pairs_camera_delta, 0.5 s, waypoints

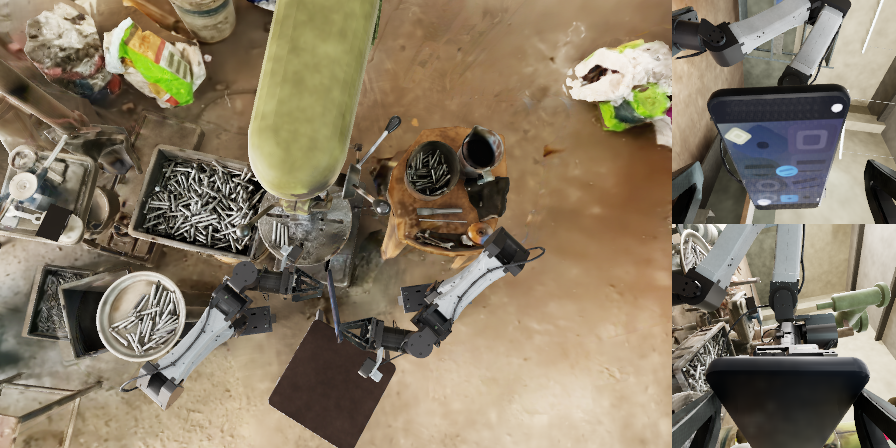R 20 258 1093, -98 -18 2, 4 -34 -94, 79. L -47 162 1124, 99 15 2, 6 -31 -95, 98. Camera 2137, 0 -19 -98

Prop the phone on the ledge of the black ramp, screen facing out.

R: position x=+0 y=+0 z=+0 rotation rx=+0.1 ry=+0.1 rz=+0.0 grip=-41 | L: position x=+27 y=-5 z=+5 rotation rx=-1.7 ry=-1.3 rz=-1.8
